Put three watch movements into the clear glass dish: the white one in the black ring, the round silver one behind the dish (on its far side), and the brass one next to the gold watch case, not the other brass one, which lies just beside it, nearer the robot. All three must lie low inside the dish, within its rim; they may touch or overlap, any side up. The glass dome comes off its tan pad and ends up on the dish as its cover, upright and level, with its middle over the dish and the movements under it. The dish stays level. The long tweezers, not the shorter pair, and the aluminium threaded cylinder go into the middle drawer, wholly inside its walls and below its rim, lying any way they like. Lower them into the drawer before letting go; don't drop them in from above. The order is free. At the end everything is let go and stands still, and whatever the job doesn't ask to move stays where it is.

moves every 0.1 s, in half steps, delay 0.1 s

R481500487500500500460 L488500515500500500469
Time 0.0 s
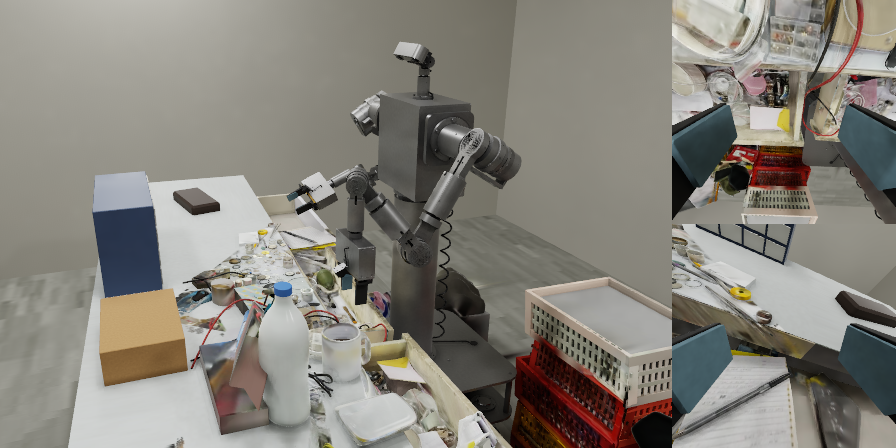C520 R457674794413541472458469585082e574648841 L509669591499600498465502594083e549643603

R461500480502500501460 L477498530500502500469
R444500461499506497460 L456498552500502500484
R433502449494514494472e395558473 L441498570
R454498462481536487485e424554426 L435496581503502499500
R480498484472554477495 L434496585
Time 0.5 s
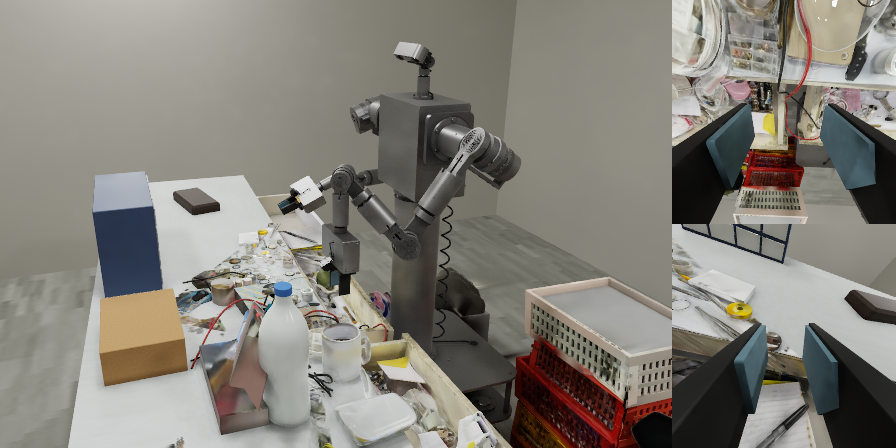C520 R445675784412545483470477593023e559658830 L496669606500600498465502594053e542640610

R491498484467560473500 L435502583e464472530
R494500481467560473500 L435510581502504501500e467470522
R497502480465562473500e429506365 L448518562
R497502480465562473500e409496385 L458522553
R491498482467560473500 L472520537
